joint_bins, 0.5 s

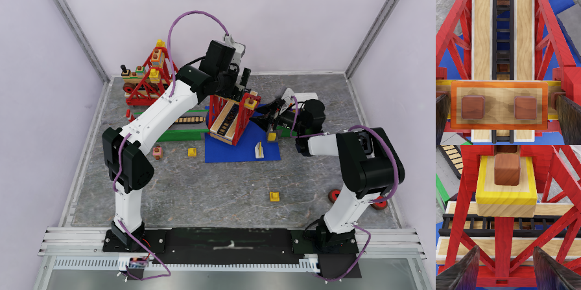R joints 9 104 43 60 -53 0, 403 -100 158, 46 89 0, 89 -46 -1, 40. L joints -37 116 118 -41 -7 -7, 447 -11 239, 69 -36 -63, -46 -89 1, 79. Camera -110 4 850, 49 3 -87, 1 -100 -3

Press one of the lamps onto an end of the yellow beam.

128 128 128 128 128 128 117 127 124 142 109 127 127 234
